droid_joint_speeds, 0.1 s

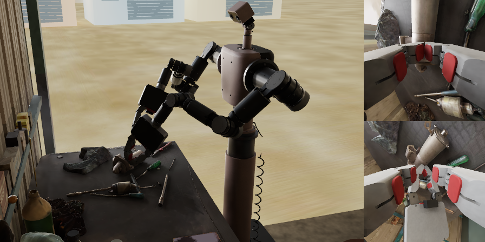R joints -53 96 -155 107 12 -92 -12, 515 -43 144, 47 42 -77, -88 17 -44, 44. L joints -130 -105 148 -70 -16 70 69, 576 17 54, 42 -40 -82, -59 56 -58, 11. Torso joints 90. Base. Camera 752 1659 856, -24 -91 -34, -97 25 0

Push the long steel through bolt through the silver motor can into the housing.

[-0.26, -0.79, -0.35, 0.49, -0.11, 0.85, -1.41, 0.66, 0.00, 0.00, 0.00, 0.00, 0.00, 0.00, 0.00, 0.90, 0.000, 0.000, 0.000, 0.00]
